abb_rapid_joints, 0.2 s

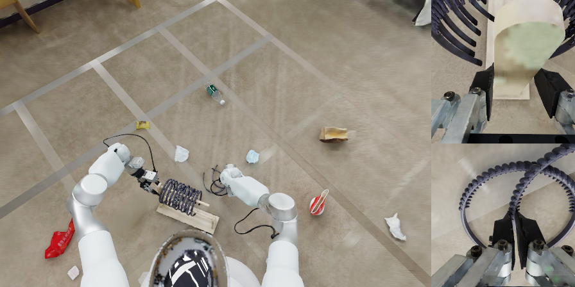R joints -3 77 -72 43 -72 29 -25, 581 -102 22, 29 4 -96, -18 98 -1, 5. L joints -14 -60 101 -35 -62 -34 74, 456 232 164, -33 -56 -76, -93 34 16, 38. Camera 57 -30 1510, 45 0 -89, 3 -100 2
T_ROB_R: MoveAbsJ [-3.0,77.0,-72.1,43.4,-72.5,29.1,-25.1], vmax, fine, tool0;
T_ROB_R: g_MoveTo 4.6;
T_ROB_L: MoveAbsJ [-13.7,-59.8,101.1,-35.2,-61.8,-33.9,74.0], vmax, fine, tool0;
T_ROB_L: g_MoveTo 37.7;

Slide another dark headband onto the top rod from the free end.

T_ROB_R: g_MoveTo 0.0;
T_ROB_L: g_MoveTo 0.0;
